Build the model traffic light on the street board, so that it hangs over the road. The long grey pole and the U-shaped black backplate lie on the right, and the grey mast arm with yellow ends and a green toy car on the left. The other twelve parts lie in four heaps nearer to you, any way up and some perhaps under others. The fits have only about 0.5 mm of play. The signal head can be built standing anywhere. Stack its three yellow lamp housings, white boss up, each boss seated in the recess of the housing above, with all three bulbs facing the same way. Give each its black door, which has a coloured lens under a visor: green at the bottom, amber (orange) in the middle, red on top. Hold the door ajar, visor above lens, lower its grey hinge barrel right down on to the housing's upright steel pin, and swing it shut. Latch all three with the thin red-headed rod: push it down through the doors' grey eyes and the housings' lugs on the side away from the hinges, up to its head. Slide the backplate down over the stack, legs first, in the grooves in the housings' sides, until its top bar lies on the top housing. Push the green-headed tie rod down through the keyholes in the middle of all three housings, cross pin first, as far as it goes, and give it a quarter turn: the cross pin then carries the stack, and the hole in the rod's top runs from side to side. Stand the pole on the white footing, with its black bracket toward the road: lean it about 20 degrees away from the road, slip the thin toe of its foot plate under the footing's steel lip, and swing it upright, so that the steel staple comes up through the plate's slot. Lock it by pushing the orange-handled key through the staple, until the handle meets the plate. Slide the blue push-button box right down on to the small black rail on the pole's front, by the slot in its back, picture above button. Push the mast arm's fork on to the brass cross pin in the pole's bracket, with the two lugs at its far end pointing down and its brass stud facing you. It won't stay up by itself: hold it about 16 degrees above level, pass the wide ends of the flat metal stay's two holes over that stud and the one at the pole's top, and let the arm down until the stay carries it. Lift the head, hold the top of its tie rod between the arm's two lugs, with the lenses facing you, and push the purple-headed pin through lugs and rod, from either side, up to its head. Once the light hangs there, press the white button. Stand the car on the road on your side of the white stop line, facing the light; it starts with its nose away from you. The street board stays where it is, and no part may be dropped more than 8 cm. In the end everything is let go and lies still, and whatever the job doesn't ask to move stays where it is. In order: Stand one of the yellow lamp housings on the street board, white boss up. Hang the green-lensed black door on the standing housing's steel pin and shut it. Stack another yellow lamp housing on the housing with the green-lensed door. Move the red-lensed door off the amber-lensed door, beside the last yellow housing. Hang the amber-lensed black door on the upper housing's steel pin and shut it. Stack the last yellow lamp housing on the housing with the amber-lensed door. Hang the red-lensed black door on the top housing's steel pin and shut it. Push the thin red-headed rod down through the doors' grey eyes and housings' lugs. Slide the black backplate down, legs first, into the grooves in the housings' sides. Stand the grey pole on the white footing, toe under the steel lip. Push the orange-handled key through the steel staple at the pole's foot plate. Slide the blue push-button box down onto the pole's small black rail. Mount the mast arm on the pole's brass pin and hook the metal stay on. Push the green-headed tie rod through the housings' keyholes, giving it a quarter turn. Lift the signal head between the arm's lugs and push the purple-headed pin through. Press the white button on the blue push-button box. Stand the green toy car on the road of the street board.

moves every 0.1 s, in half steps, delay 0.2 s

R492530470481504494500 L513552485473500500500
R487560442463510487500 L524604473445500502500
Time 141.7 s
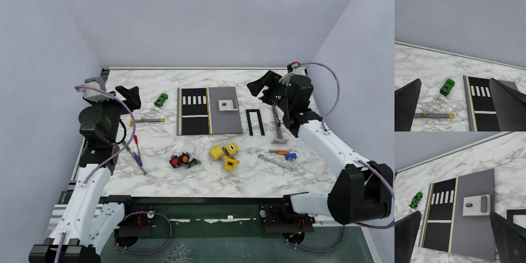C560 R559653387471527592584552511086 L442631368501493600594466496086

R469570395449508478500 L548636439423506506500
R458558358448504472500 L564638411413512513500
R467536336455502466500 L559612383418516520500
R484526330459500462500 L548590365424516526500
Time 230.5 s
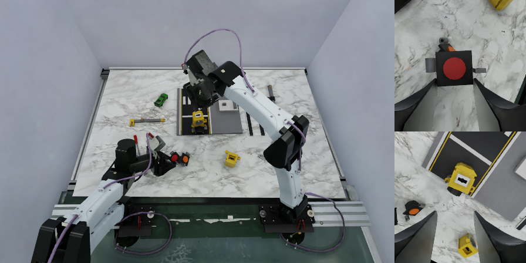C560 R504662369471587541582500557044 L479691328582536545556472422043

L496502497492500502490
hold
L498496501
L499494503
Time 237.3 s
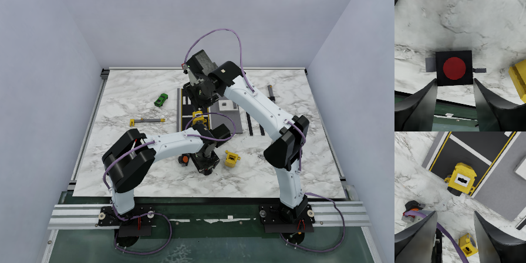C560 R504662369471587541582500557044 L513705322502600507584495554043

R528468544508504507540 L499496498500500500518
R550442571516508510530 L499494498500500500517
R569414596523514515500 L498490501
R569408591526514516500 L498488501
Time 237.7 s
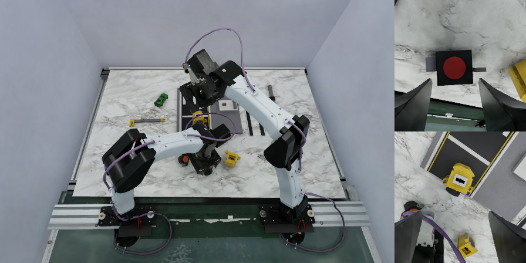C560 R507661372471586543583500555084 L513705322502600507584495554060

R561420575522514514500 L498484501
R531454541512506507500 L484458486496508506500
R508470521509500505500 L466432472492514515500
R492486506505496502500 L464402475495542512500
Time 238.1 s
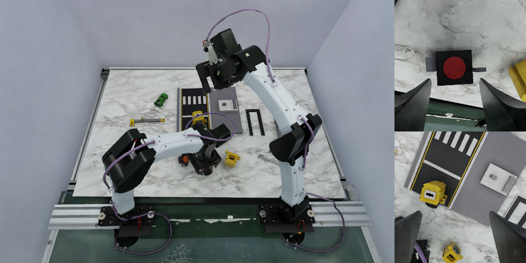C560 R520649386471578555589500545085 L513705322501600507584496554060

R490496503 L469380486499568503500
R490498503 L470404497501592497506
R490498503 L467436505502604495506
R490498503 L456470506500610500500
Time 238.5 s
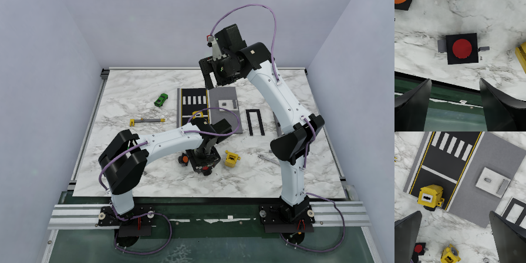C560 R520648386471577556589500546085 L510692321500600506594498534061

R490498503 L450484511499608503500
R492500502 L450484516499608503500
R492506502 L450484516498608501500
R494510501 L451484517498608501500
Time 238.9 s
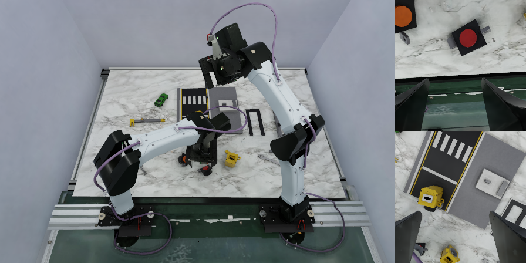C560 R519646387470576557588500547085 L505690322501600505599500485065

R496510502 L451486519497608499500
R499510503 L452486521499608498500
R499512503 L455486522499608498500
R499510503 L459486525499608498500
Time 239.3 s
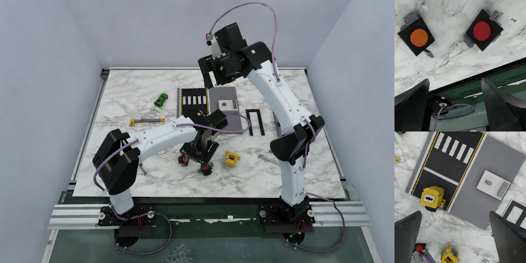C560 R519646386469576557588500547085 L499690324502600504580501441065

R499510503 L462486527499608498500
R501506502 L465490528498606496500
L467490527496606497500
L472490529498606496500
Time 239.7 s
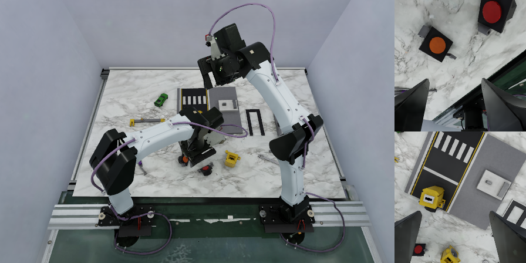C560 R519648387470577556588500547085 L494690328502600503543501410065

L478490528498604496500
L487492528501594493500
L494494529502582490500
L492514515499550494500
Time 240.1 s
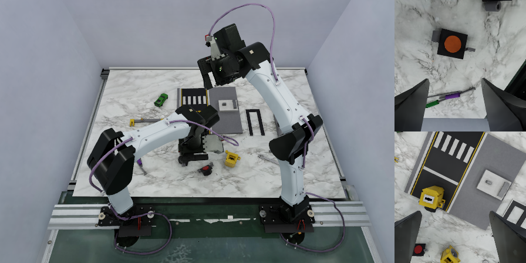C560 R519648387470577556588500547085 L490690332502600501498501400065

L491532500496524495500
L495528494496508497500
L500514496497504495500
L508500503499502494500
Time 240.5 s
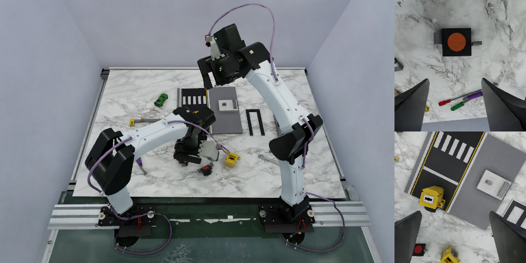C560 R519648387470577556588500547085 L487694333501600498479499402065

L508498503499502494500
L504496500497500495500
L504496500497502495500
L504496498
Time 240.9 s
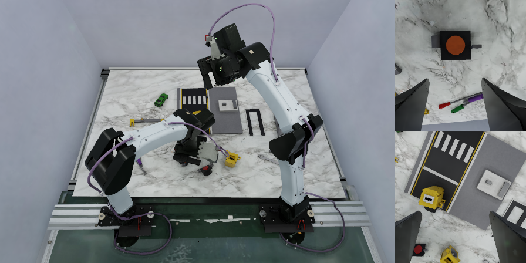C560 R519648387470577556588500547085 L488694333502600499478500402065

L502496499
L502496499
L503496501
L501496502
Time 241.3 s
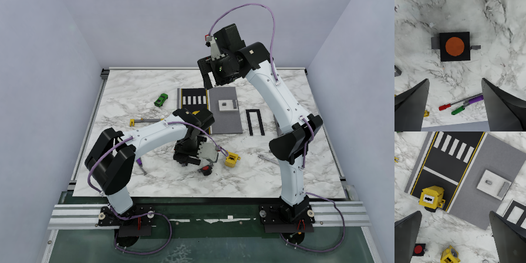C560 R519648387470577556588500547085 L488694333503600498478499403065

L501496502
L501496502
L501496502
hold
hold
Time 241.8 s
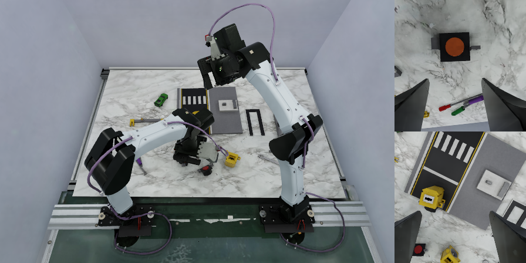C560 R519648387470577556588500547085 L488694333504600498478499403065

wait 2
L502528499502498499500
L505556497501496497500
L505572496
L505574496
L508554498
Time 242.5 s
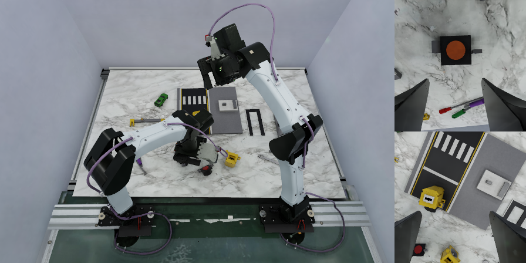C560 R519648387470577556588500547085 L488698333505600499478500403065

L508540498
L505528496
L501524493495496504500
L499524489494496505500
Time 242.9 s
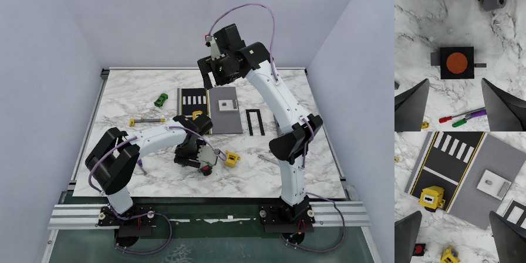C560 R519648387470577556588500547085 L489702334507600501478502403065

L497524488494496505500
L497522488495496504460
L497514490497498504460
L499506494498498501460
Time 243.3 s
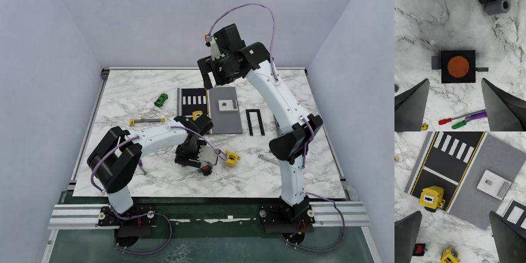C560 R519648387470577556588500547085 L489704333506600499479501402055

L500504496498500501460
L500504496498500501460
L500504496498500501460
L500480496
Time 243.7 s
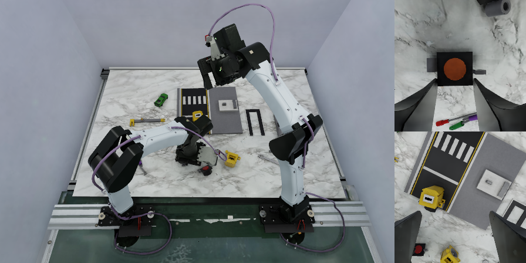C560 R519648387470577556588500547085 L488705333506600499480500402043

L500456496
L501430497
L503406501
L504418505
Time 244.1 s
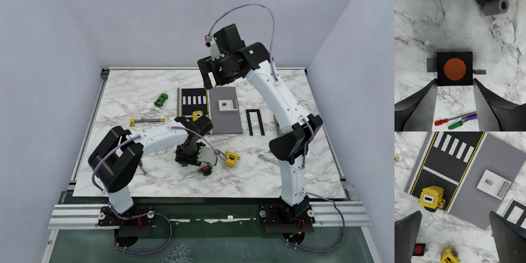C560 R519648387470577556588500547085 L488703332504600498481499402043

L500438500
L496456495
L496464497
L501464502505502496490
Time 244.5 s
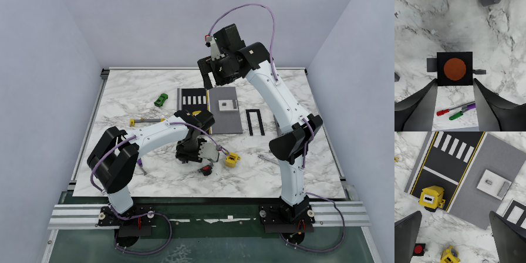C560 R519648387470577556588500547085 L488697333504600497481498402043

L504468505506502495490
L505476506506502495490
L504490505
hold
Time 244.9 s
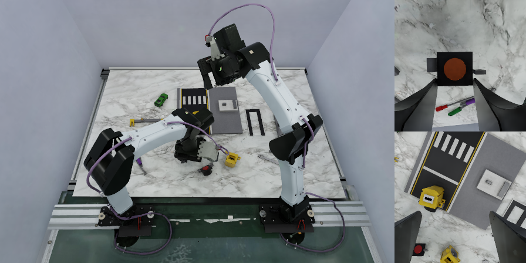C560 R519648387470577556588500547085 L489693333506600499481500402043

L501506502
L501504502
L501504502
L501504502
L501504502
L499504503
L499504503
L499504503
L499504503
L494502487487478495490
L490500471474454488490
L482498468463428483490
L473496473452410479490
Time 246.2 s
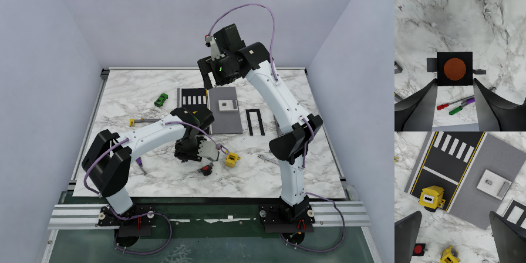C560 R519648387470577556588500547085 L489692332508600497484498401043

L471494481447402479490
L472492484444400481490
L482492491441402480490
L489492496439404481490
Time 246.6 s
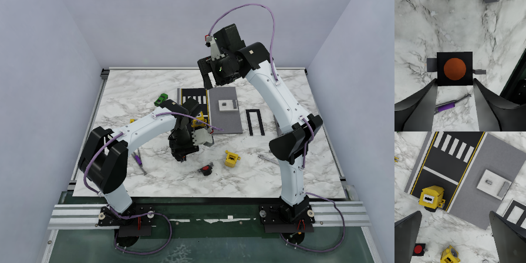C560 R519648387470577556588500547085 L484691333522597486525480405043

L498490510439404479490
L505484520440404478490
L510480531438404477490
L514480538437406475490
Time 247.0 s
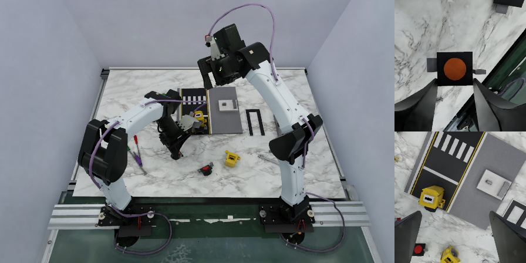C560 R519648387470577556588500547085 L480692336538589477560457433043

L520478550433406472490
L522478558432406471490
L525476570431408467490
L528474580432410466490
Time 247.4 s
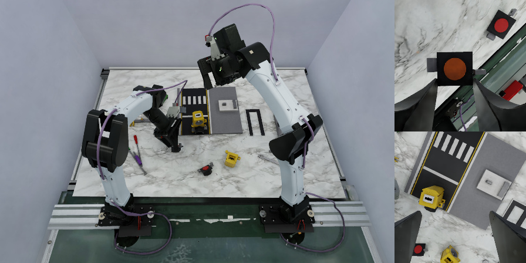C560 R519648387470577556588500547085 L480692345556579475576439478043

L526476585439418465490
L525478588444426467490
L517486572458446474490
L511492559470462479490
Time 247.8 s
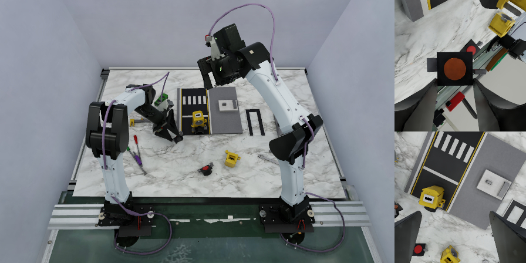C560 R519648387470577556588500547085 L481693356573565481568431525043

R492494506510498502484 L507490537481476485490
R485486514521496501484 L504486522488484488490
R486488507529492499488 L503484514492488488490
R480484501537488498500 L501484511495490489490
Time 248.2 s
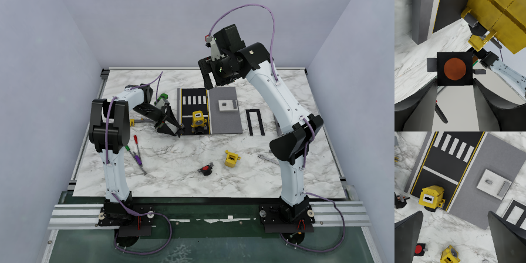C560 R519649386470577556588500547070 L482694362578561484561432540043

R480492487541488493500 L501484511495492489490
R479492484545488492500 L500486509495492489490
R477498480551488491500 L499488507496494491490
R477504480553488490500 L500492504497496493490
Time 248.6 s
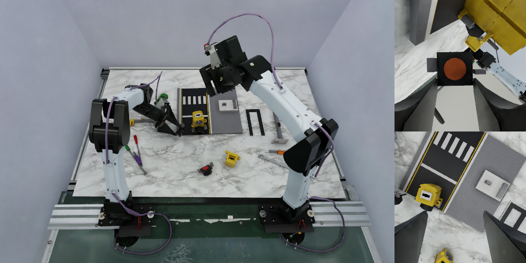C560 R519651380468571562584492553069 L482693363580559485559431542043

R473508477558488487500 L501496502
R467506478564490489500
R457512470566490490500
R451518464568492489500
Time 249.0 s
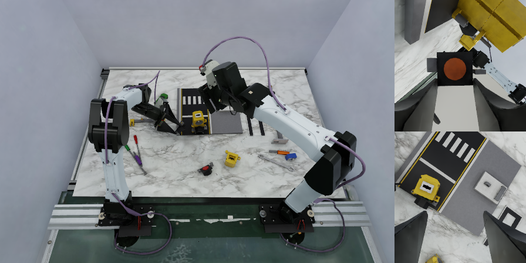C560 R517658371466560572578475557069 L482692364582556486555430544043

R444524463565494491500
R443526465561496493500
R442526473558498496500
R442526477555500498500
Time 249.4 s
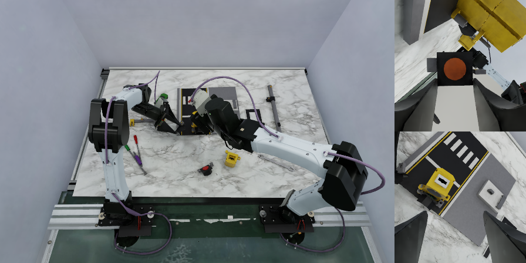C560 R510668360462544581568454557069 L482692364582556486555429544043

R434534483550502498500
R430548485545502496500
R430566485539502492500
R432574484535502490500
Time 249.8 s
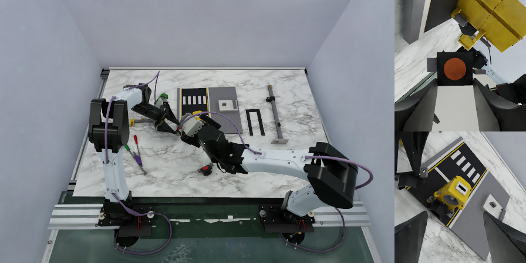C560 R501675355458526587564440549069 L482692364582556486555430545043

R438580488523502489500
R447588488513500485500
R465556497508502489500
R475520503507504497500
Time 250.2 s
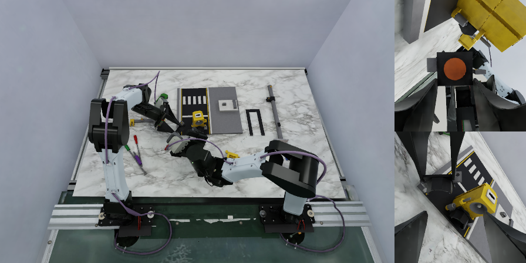C560 R492689351457521588556430544069 L482692364582556486555430545043

R479496508506504504500
R480490505505504506500
R482496504504504505500
R484498503504504503500
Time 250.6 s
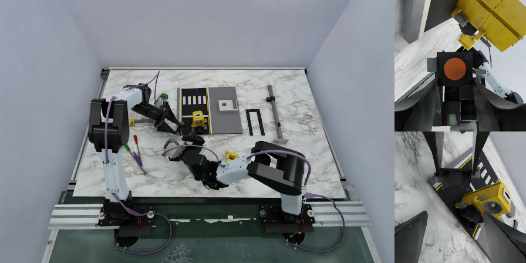C560 R491692351457521588554428544069 L482692364582556486555430545043

R486502503
R493512499
R499512498
R502506499
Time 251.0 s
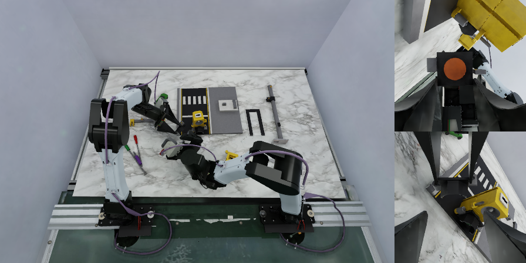C560 R489691351458519589556429542069 L482692364582556486555430545043

R500500500
hold
hold
R492502515
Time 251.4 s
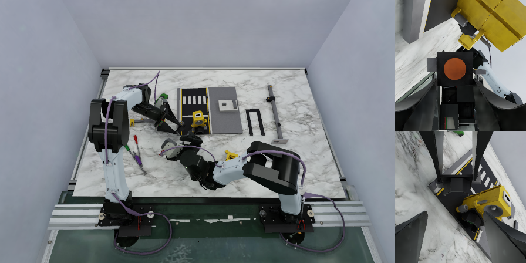C560 R489692351459519589556428541069 L482692364582556486555430545043

R484504532501498497500
R480508545
R481514552
R489516550500500496500
R492514544
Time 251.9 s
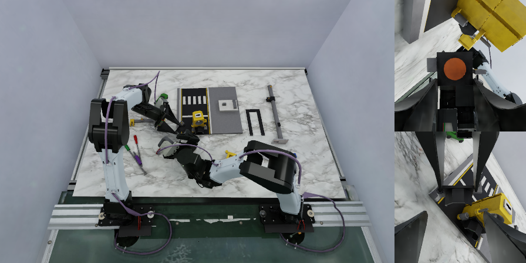C560 R485692355459518589556428540069 L482692364582556486555430545043

R495512527
R497510517
R501508511
R500508509
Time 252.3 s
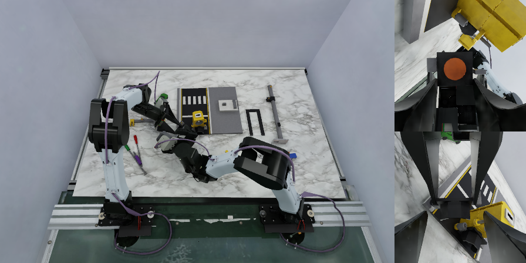C560 R484692359460517590556427539069 L482692364582556486555430545043

R503510510
R503510510
R502508508
R503508505
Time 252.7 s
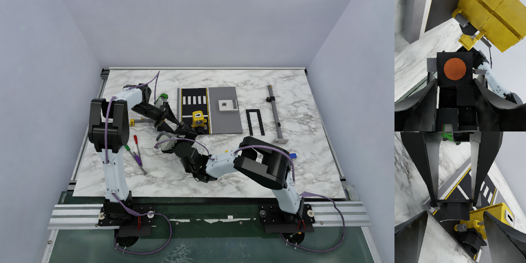C560 R484692360460518590556427539069 L482692364582556486556430545043

R500506500
R499504498
hold
hold
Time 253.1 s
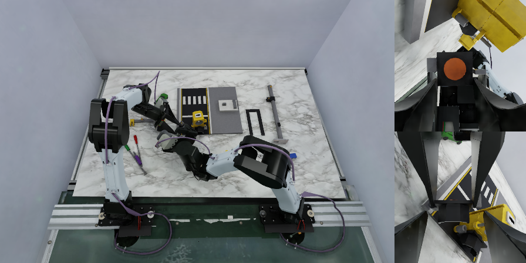C560 R484693361459518589555427540069 L482692364582556486556430545043

hold
hold
hold
R500500500500502500460
R500500500500502500460
